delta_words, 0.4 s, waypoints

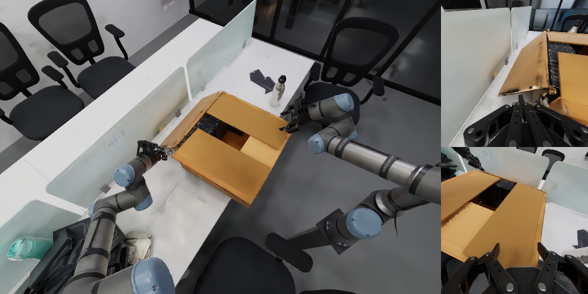R 310 846 634, -63 74 23, 19 -14 97, 87. L -299 913 503, 20 66 72, 97 -2 -25, 0. Camera 1107, 0 87 50, 100 0 0

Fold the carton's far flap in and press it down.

R right 0 tipaway 0 open 1 L left 2 down 37 away 10 tipaway 4 cw 11 tipright 1
